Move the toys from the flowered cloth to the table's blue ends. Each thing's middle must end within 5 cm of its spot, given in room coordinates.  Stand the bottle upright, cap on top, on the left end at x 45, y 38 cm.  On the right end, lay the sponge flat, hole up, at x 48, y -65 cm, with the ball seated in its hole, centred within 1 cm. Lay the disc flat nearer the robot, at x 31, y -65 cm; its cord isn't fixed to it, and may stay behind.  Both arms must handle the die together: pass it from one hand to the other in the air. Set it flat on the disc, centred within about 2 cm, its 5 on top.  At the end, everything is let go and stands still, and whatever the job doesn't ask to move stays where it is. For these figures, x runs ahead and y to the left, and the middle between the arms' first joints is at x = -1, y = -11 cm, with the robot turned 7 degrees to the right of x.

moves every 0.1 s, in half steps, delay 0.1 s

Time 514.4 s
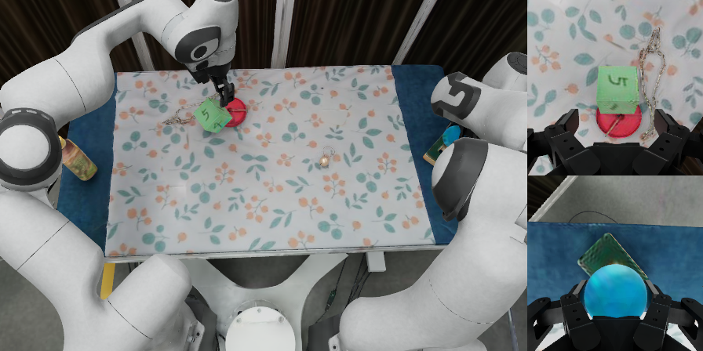C567 R634762390500600500509500400060e586634303 L466746413489599492442500581085e399664326

hold
R498502496
R496500498
R496500498
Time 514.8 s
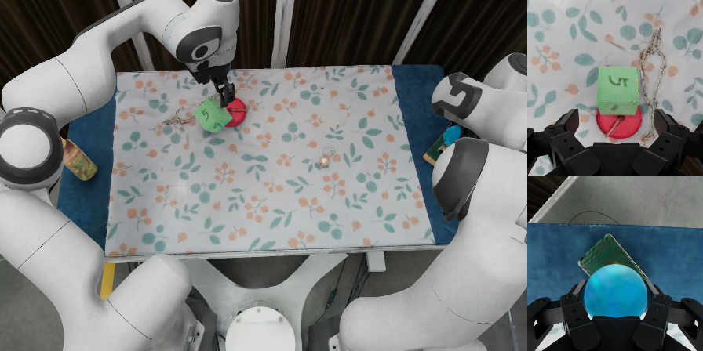C567 R635762390500600500509500400060e586635303 L466746413488599491441500581085e400665327

R496500498
R496500498
R496500498
R496498498
R496498500
R496510498 L504518504500500502500
R496522496 L506538506500502504500
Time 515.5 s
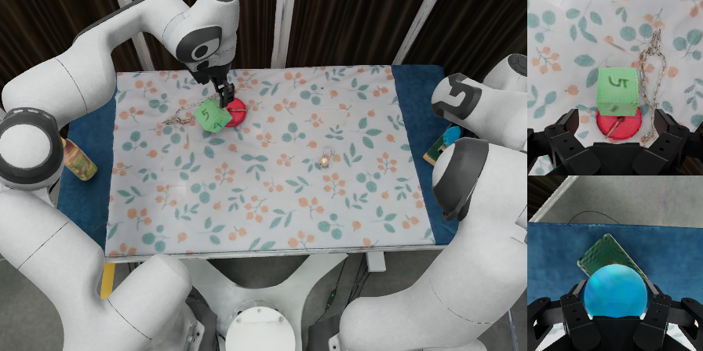C567 R634762389500600500509500400060e586635303 L466747413488599491441500581085e400665327

R496530494 L506562506
R496532496 L504576504
R498522498 L504560504
R498518500 L504556504e502514508
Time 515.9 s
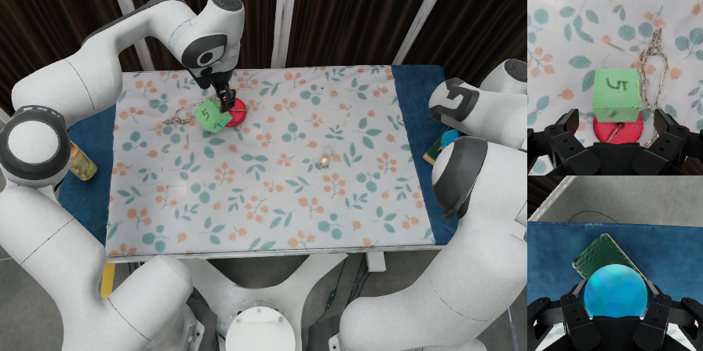C567 R634766388500600500509500400060e587636304 L465754413484598490442499582085e401667329

R498514502 L502548506e500508504
R498512502 L498544506
R498510502 L500532504
R498508502 L502528502
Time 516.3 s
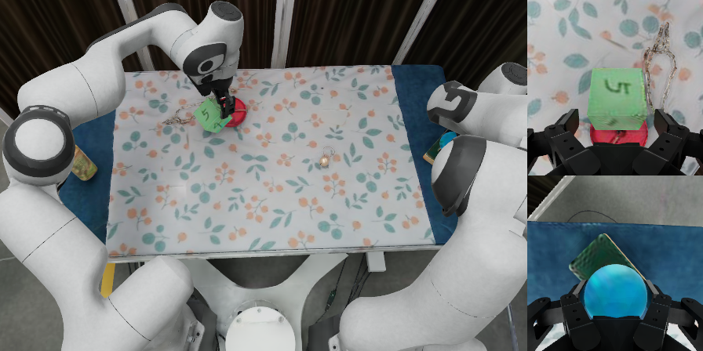C567 R634768388500600500509500400060e587637305 L465761413484598488442500581085e401670330

R498508502 L504526502
R498506502 L504526502
R498508502 L504526500
R498508502 L502526498
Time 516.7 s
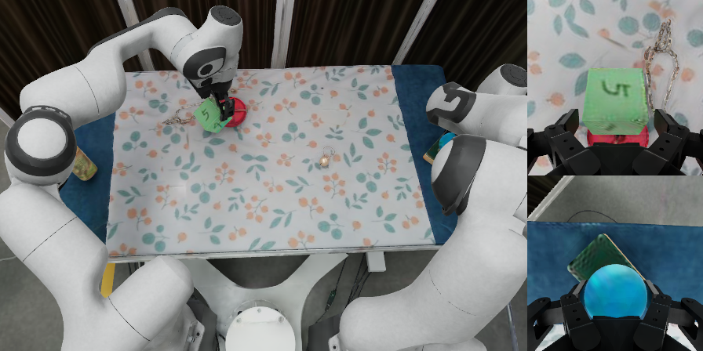C567 R634769388500600500509500400060e587637306 L464765413484598488442500581085e401671331

R498508502 L502524498
R498506502 L502522498
R498504502 L504516500
R498502502 L504510500
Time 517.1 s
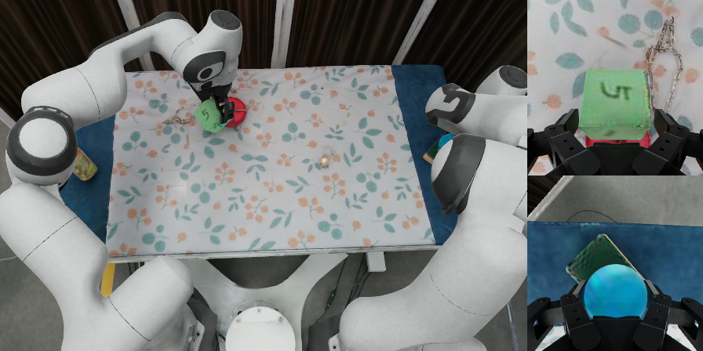C567 R634770388500600500509500400060e588638306 L464768412484598488442500581085e401673331

R498502502 L506506500
R498500502 L506504502
L504504502
L504504502
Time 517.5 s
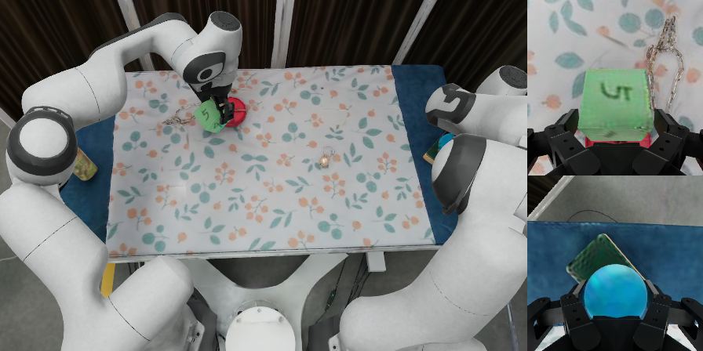C567 R634770388500600500509500400060e588638306 L464768412484598488442500581085e401673331

L504504500
L504504500
L504504500
L504504500
L504504500
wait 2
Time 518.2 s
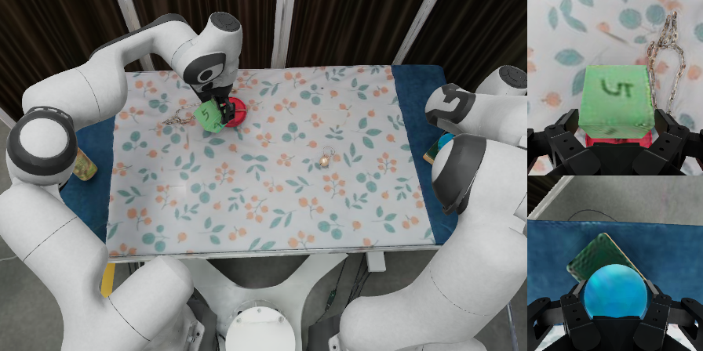C567 R634770388500600500509500400060e588638306 L465769413486598489442500581085e400673331

L494498498
L492496500
L494496500
L496494500
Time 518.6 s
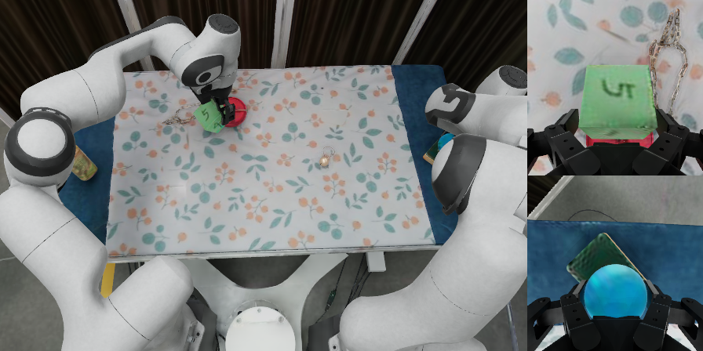C567 R634770388500600500509500400060e588638306 L465769413487599490442500581085e400673330

L498494500
L498494500
L498494502
L498494502
L498496502
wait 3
R500500500500500500525 L500498500498500502460
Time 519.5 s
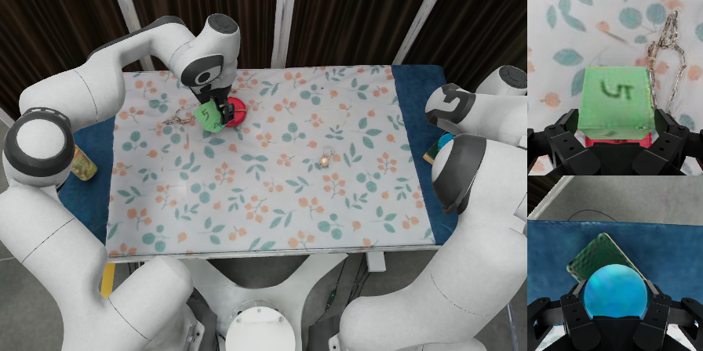C567 R634770388500600500509500400060e588638306 L464769413487599491442500581085e400672330

R500500500500500500525 L500498500498500502460
R500500500500500500525 L500500498498500502460
R500500500500500500518 L502500498498500502460
R500500500500500500509 L502500498498500502460
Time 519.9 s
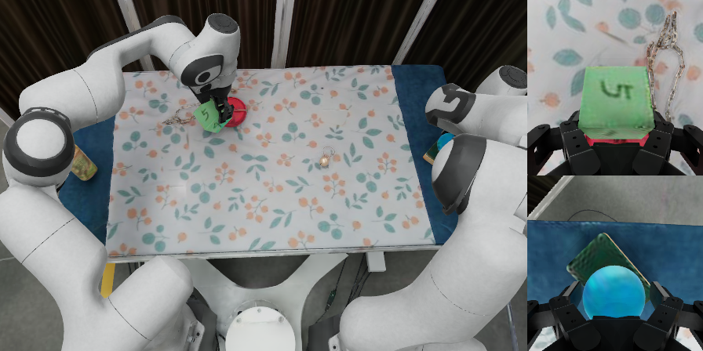C567 R634770388500600500509500400081e588638306 L464769413486599491442499581061e400672330

L502502498498500500460
L502502498498500500460
L502502498498500500460
hold
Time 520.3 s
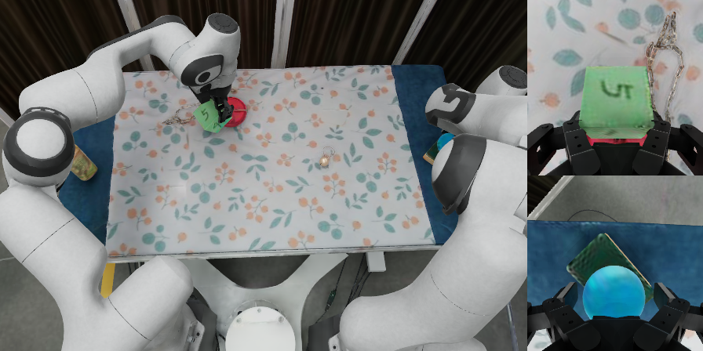C567 R634770388500600500509500400085e588637306 L464768413486599491442499581059e400672330

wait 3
R500476500 L502478498494500506490
R500452502 L502452498491500511490
R498424500 L502440498487492511490
R496400496 L502432500485482509490
R496388492498500504500 L502432502486474505490
R470398492 L500438502484468503490
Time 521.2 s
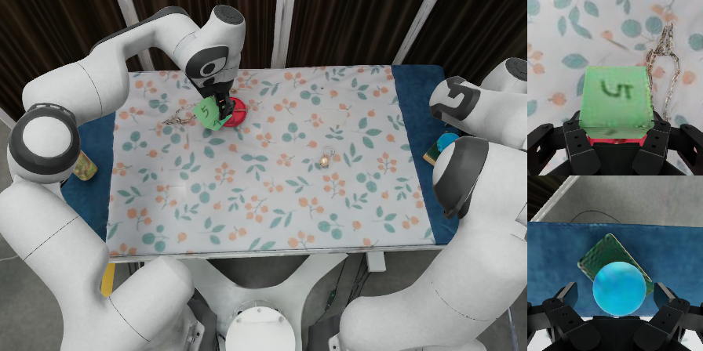C567 R634763390499600502509502400085e587635303 L465763412482597486439500579059e403669331

R446416497496500506500 L500444500484464501490
R428438498496502506500 L500450498484466499490
R410466502496502506500 L500456496484466499490
R398486504496504506500 L500460492484464499490e520494507
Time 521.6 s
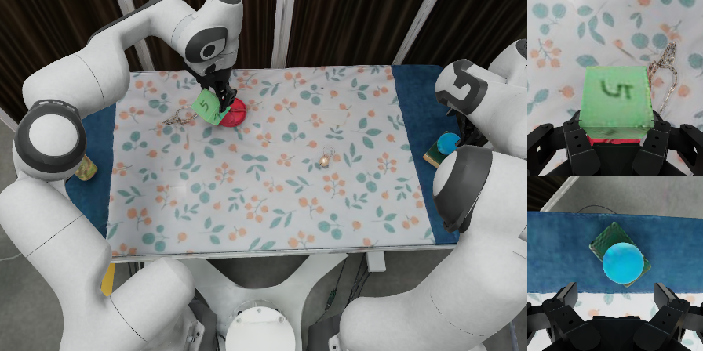C567 R629751392497600502510502400085e584631298 L464756413484596478427503568059e406667332

R392498501496504506500 L500462492482464499490e520494507
R418500493496504504500 L500470492486474499490
R420500491496504504500 L496472492486474499490
R420496493498506504500 L493472490486472501490
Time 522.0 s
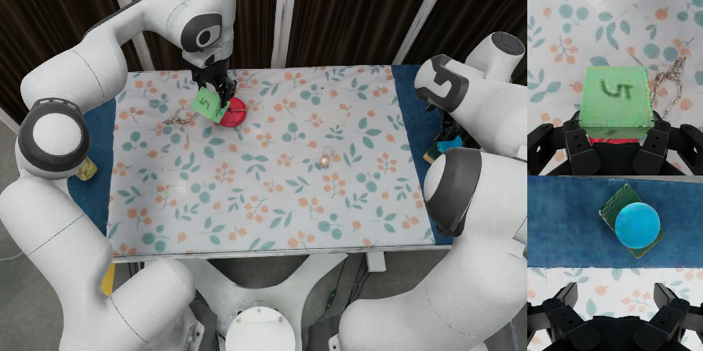C567 R615751395494600501510501401085e581630298 L464752412490595471417508556059e408667332

R408496496498506506500 L491470485484468501490
R426494493498504504500 L491474489486476501490
R422496495 L489474485486476499490
R418496495498504504500 L487472481486472499490
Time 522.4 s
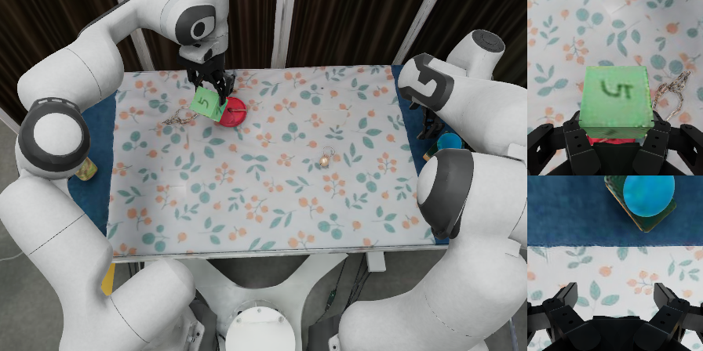C567 R604752397491600500510501400085e578630298 L463749411494594466411510544059e408666332

R408498498500506504500 L483468477484468499490
R428496496500506502500 L483474481486476499490
R426498495500506502500 L477472479486476499490
R422498499 L476472474486472499490
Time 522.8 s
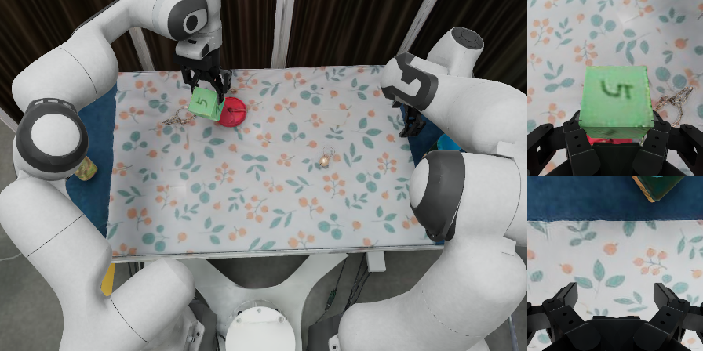C567 R592753398489599499509500400085e576630299 L461746409499592461406512531059e407666331

R412500501500506504500 L474468468484468499490
R430498500 L478474473488476497490
R426502501 L476472470486476497490
R424504503500504502500 L474472464486474497490e478478475
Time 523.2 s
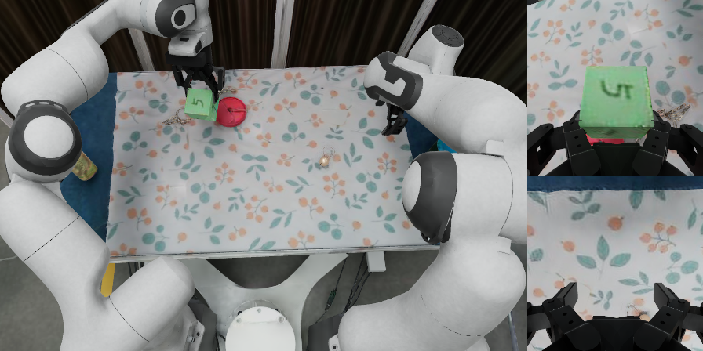C567 R581753400486599499509500400085e573630299 L458744407504590457402513517059e404665330

R413506507 L471468458484470499490e474476470
R432508504 L474474462488478499490
R427510508500506502500 L472476462488476499490
R425512509500506504500 L474476460486474499490
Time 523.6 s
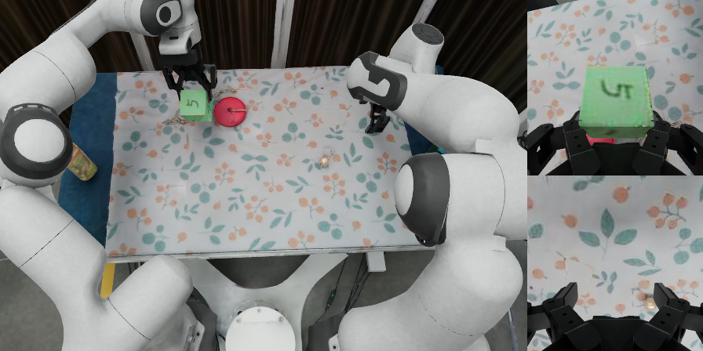C567 R569753401485599499509500400085e571630300 L454741404511588454401514503059e401663327

R415514515500506504500 L475476458486470499490
R433510512 L480480465488478499490
R429510518 L480480465488478497490
R423510521500504502500 L482478465488474497490
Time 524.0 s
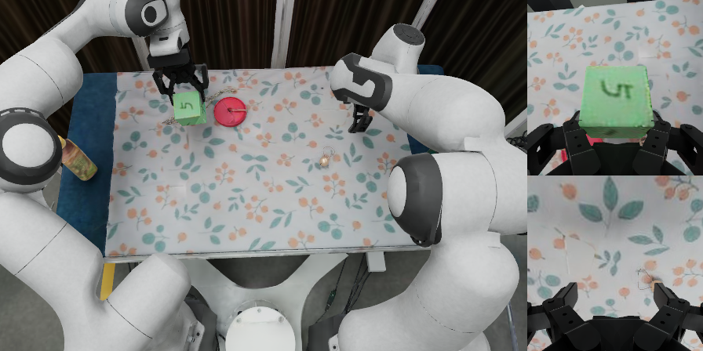C567 R558754402483598499508500400085e569631301 L450739401517586452401514490059e398661323

R412510525500504504500 L480474461488470497490
R431510520 L484478469490478497490
R429512522 L484476469490476497490
R424512523500506502500 L486476469490474497490
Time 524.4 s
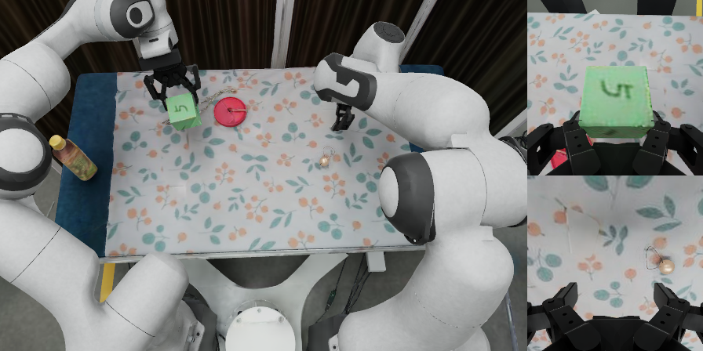C567 R547755403481598499509500400085e566632303 L447737397523583450404512476059e395660320

R412512525500506504500 L486474467490470495490
R429510522500506504500 L490478473494476496490e480476463
R425512521 L488478473494474496490e480474459
R422512523500504502500 L486476471492472498490
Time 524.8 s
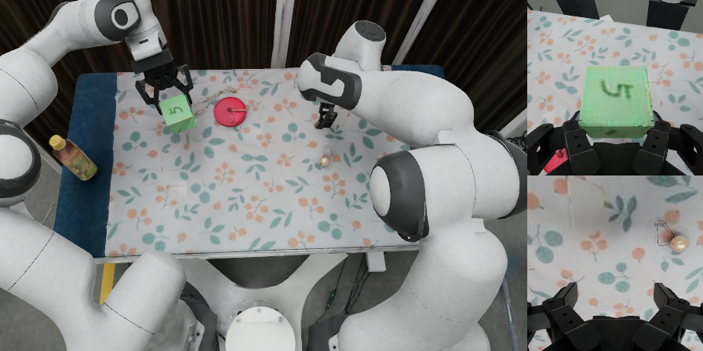C567 R536756405478598499508500400085e564634306 L444735394530581449408511463059e392658316

R410512527500504504500 L484476469490470497490
R429510522 L489480475494476498490
R424512523 L487482475494476498490
R422512523500506502500 L487480475492472498490
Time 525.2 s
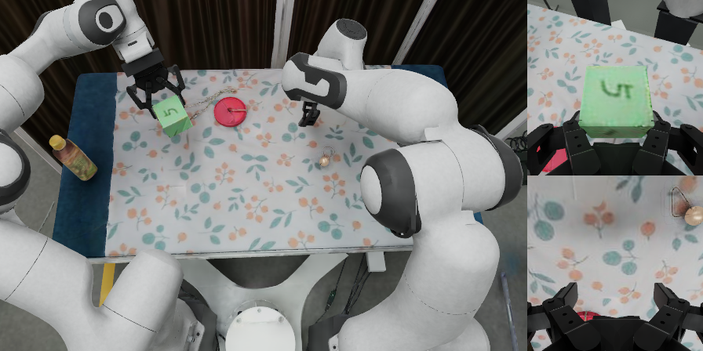C567 R525757407476597499508500400085e561636308 L440733391536578450413509451059e389656311

R410514527500506504500 L486476471492470496490
R429512522 L491478477494476496490
R424512523 L489478475494476496490
R420514525500504502500 L489476475494472498490
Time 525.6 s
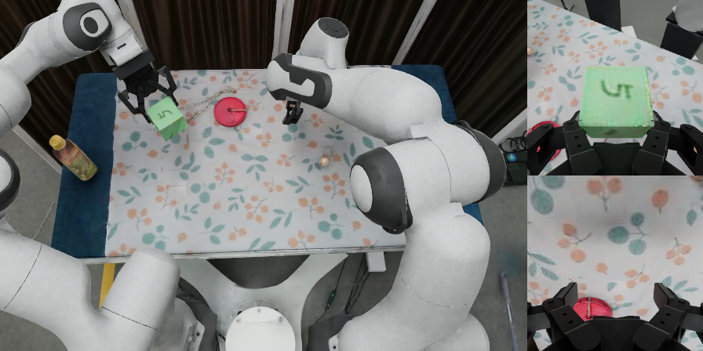C567 R514758409474597499507501400085e558639311 L437732388543576451420506440059e387654306

R408512528500504504500 L490474473492468498490
R427512522 L493476478494476498490
R422514523 L489476477494476498490
R420514523500506502500 L491476477494474498490
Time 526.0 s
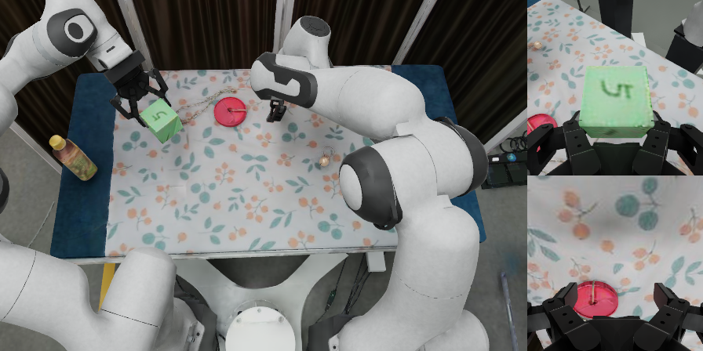C567 R503759412472596499507501400085e554643314 L434730385549574454429503429059e385651301

R408514526500506504500 L489474475494470496490e499466448
R427512522 L493478480496476496490e503470456
R422512523 L493480480496480498490
R418514525498504502500 L495480482496482500490
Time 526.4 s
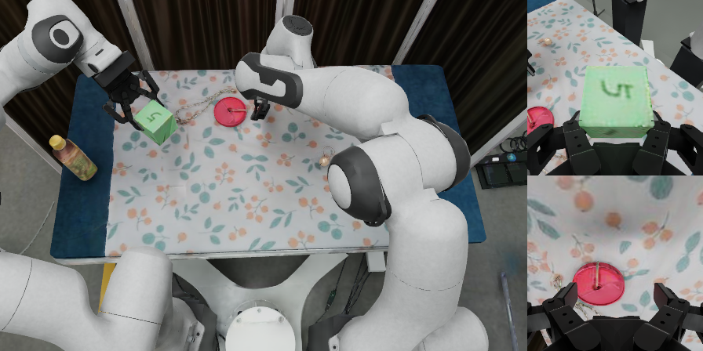C567 R492760414470595499506501400085e551647317 L431728382555572458439501421059e384649296

R406514526498504504500 L499480484496482498490
R427512520 L503482488498486498490
R423516519 L504484492500492498490
R419518519496502500500 L508486496
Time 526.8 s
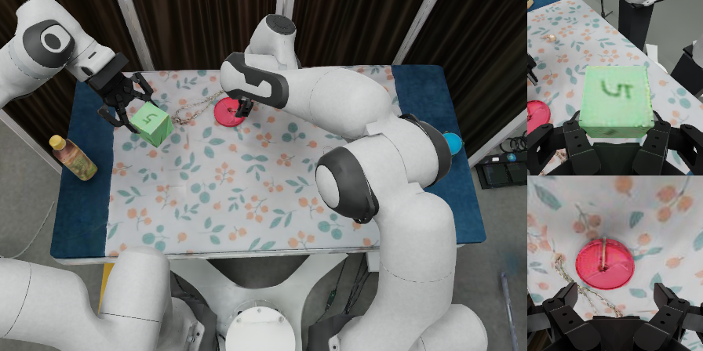C567 R480761416467595500505502400085e546652319 L429728380558571460445498416059e384647292

R408520522498502502500 L512484499
R427518518 L514484499
R433536514 L512484501
R441550512 L512486501
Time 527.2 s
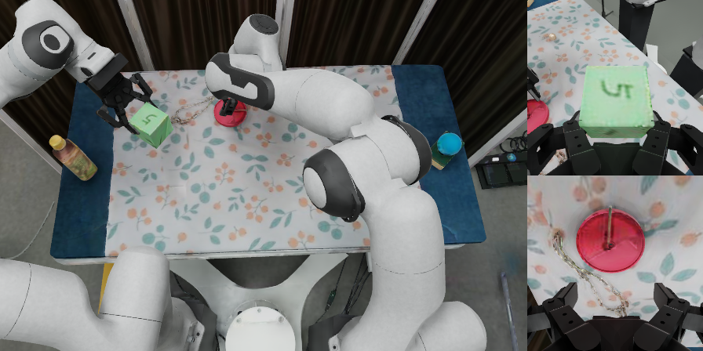C567 R469763418465594500505502400085e542658322 L429728380558571460446497416059e385646292

R443558513 L510486501
R455548511 L510486501504498496490
R465548510 L510486501502498496490
R477542511 L510486501
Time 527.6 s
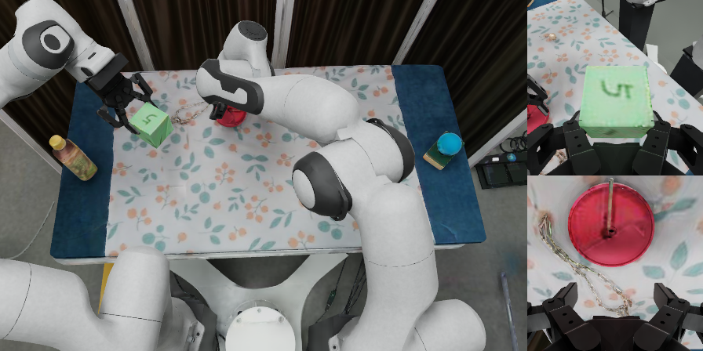C567 R462770419464593499505500400085e538665324 L429728380558571460446497416059e385646292

R483538511 L510486499
R487532509500502494500 L510486499
R487530509502502494500 L510486499
R488526507502502494500 L510486499
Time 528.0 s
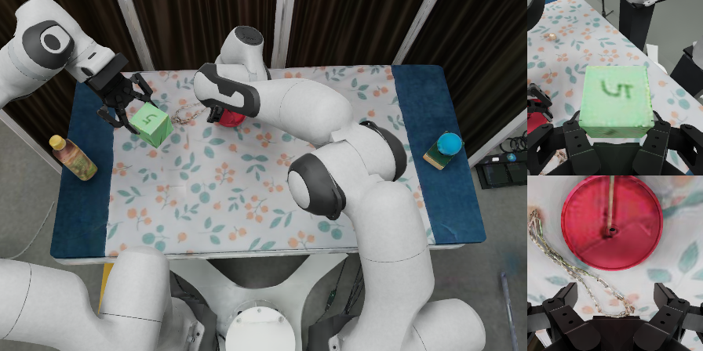C567 R460774419463593498505499400085e537669326 L429728380558571460446497416059e385646292

R486526507502502494500 L510486501504498496490
R486524507502502494500 L508488500
R484524507502502494500 L504492498
R486522507504502494500 L504494498
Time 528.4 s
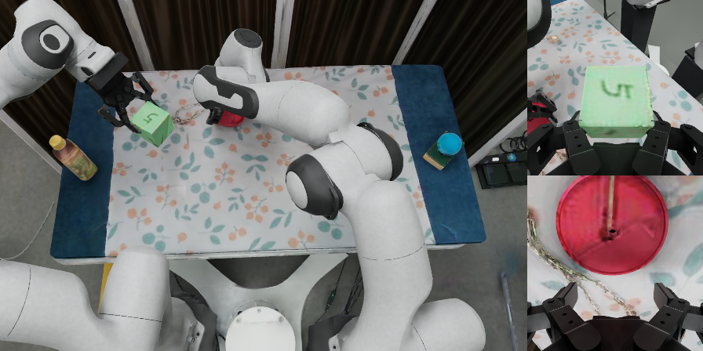C567 R459777419463593497504499400085e536672326 L430726380559571461446499416059e385646291

R488518507504502494500 L504496498
R492514505504500494500 L504496500
R494510506502500492500 L502496500
R494506506502500492500 L502494500
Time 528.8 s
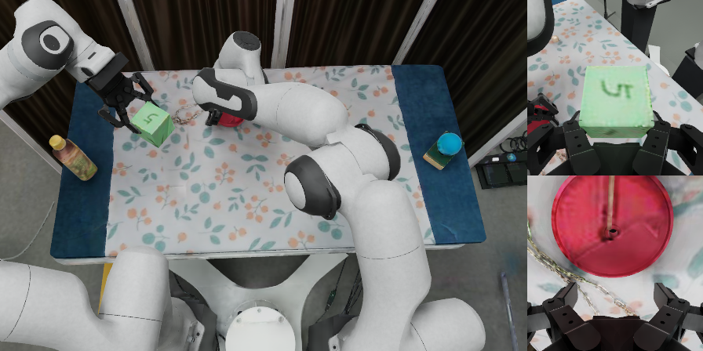C567 R459779419463593497504499400085e536673327 L430726380559571462446499416059e385645291

R494506506502500492500 L502494500
R494506504502500492500 L502494500
R496508502502500492500 L502496500
R496508502502502492500 L502496500
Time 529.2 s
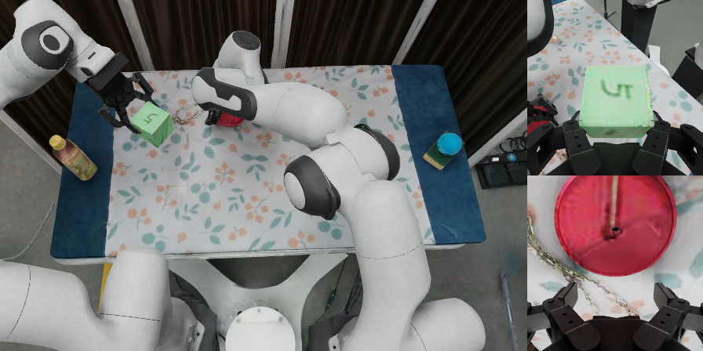C567 R458779420463593498504499400085e536674327 L430726380559571462447499416059e385645291

R496508502502502492500 L502496500
R496508502502502492500
R496508502502500492500
R498508502502500492500
R496506502502500494500
R498506504
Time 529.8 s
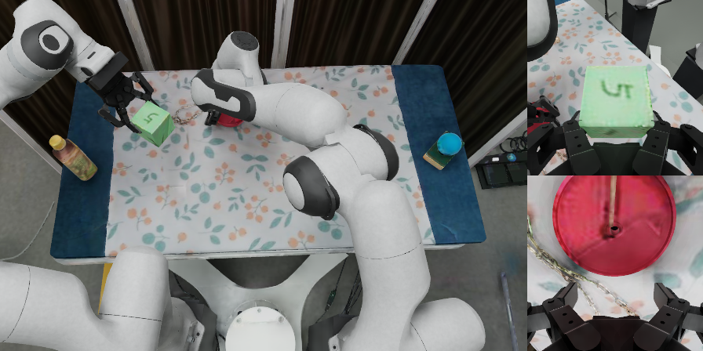C567 R458779419464593498504499400085e535674327 L430726380559571462447499415059e385645290

R500504504
R500504504
R500504504
R500504504
R500504504
R498504504
R498504502
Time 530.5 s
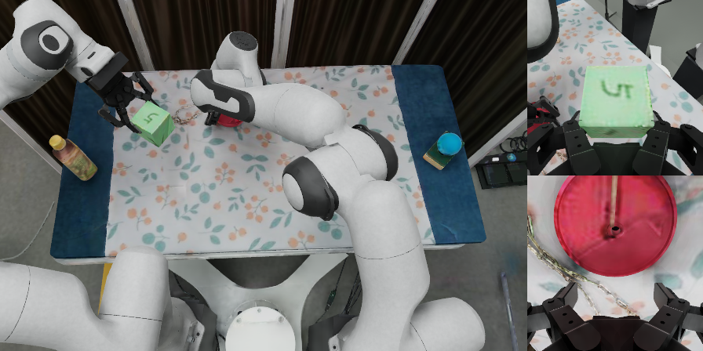C567 R458779420465594499504500400085e535674326 L430726380559571462447500415059e385645290

hold
hold
hold
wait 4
R508498498500500500487
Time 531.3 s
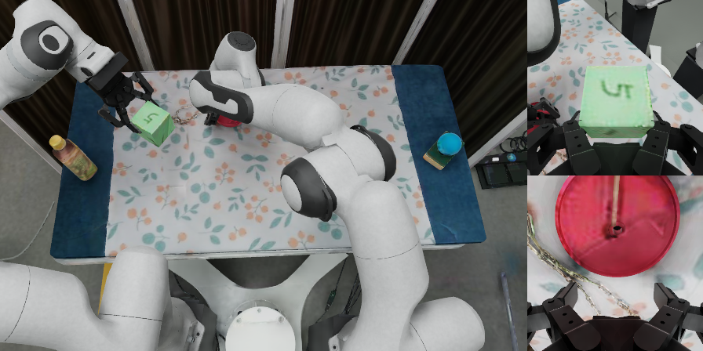C567 R458780420466594499504501400085e534674326 L430726380559571462446500416059e385645290

R514498499500500500487
R526496500500500500490
R536494498
R550490495498496500500
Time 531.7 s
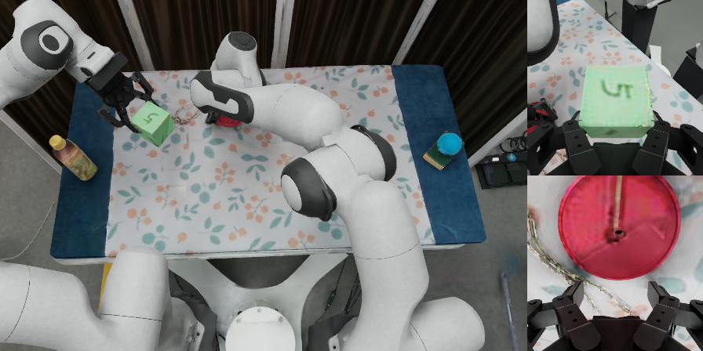C567 R459780421466594500503501400072e535674327 L430726380559571462446500416059e385645290

R563486492498492500500
R577484487498488500500
R585484481498484500500
R588484477498484500500
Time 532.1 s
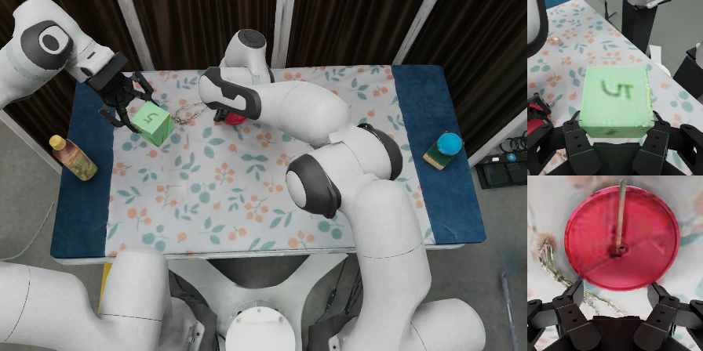C567 R466780423467594500505501400072e537673327 L430726380559571462446500416059e385645290

R588484473496484502500
R582482473496486502500
R580482473496488502500
R578484473496492502500
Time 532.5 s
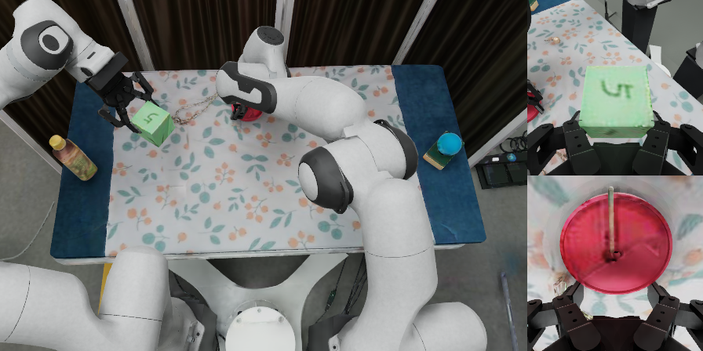C567 R478781425468595499509502400072e543670328 L430726380559571462446500416059e385645290

R576484473496494502500
R576484475496496502500
R576482477498498502500
R575482479498502504500
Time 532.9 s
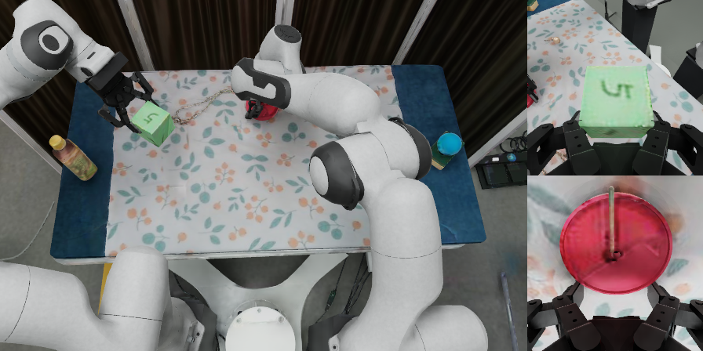C567 R489781426469595498509501400072e548667328 L430726380559571462446500416059e385645290

R575482479498504504500
R575484481498508504500
R573484482500510504500
R571484482500514504500
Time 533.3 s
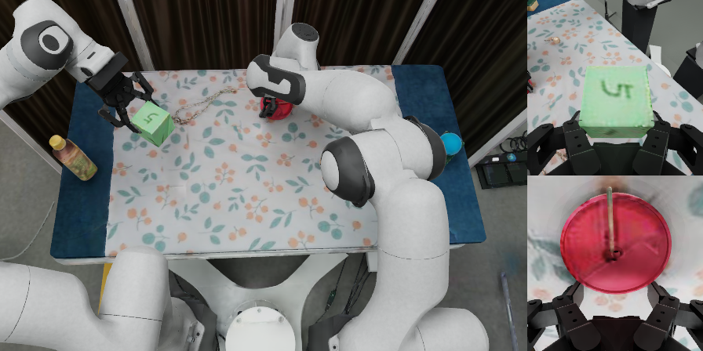C567 R500780427470595499505500400072e552665328 L430726380559571462446500416059e385645290

R571486482500516504500
R573486480500518504500
R575486479500522502500
R576486477500526502500
